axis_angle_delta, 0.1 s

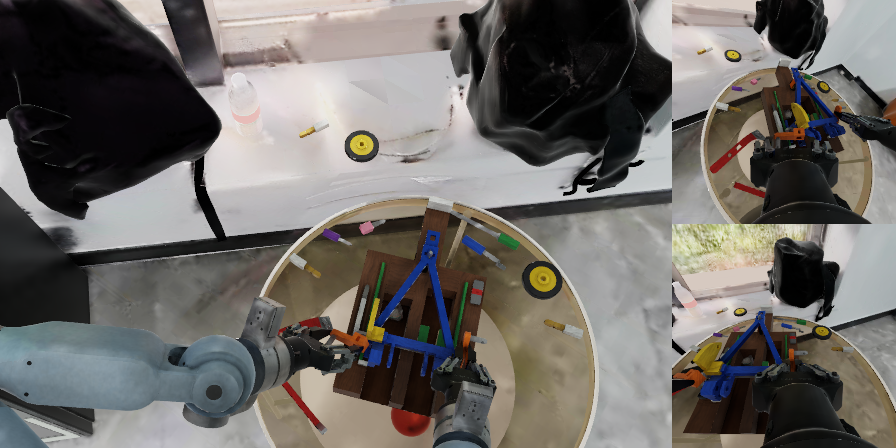R 444 -75 163, 75 10 -66, 14 -99 0, 9. L 374 106 177, 52 -37 -77, -15 -93 34, 62. Camera 129 17 1232, 37 15 -92, 39 -92 0

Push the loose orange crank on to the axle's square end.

right position: 0.0 0.0 0.0; rotation: 0.37 0.32 0.87 0.1; gripper: 0.0
left position: 0.3 1.1 -0.8; rotation: 0.36 -0.51 -0.78 12.2; gripper: 2.7
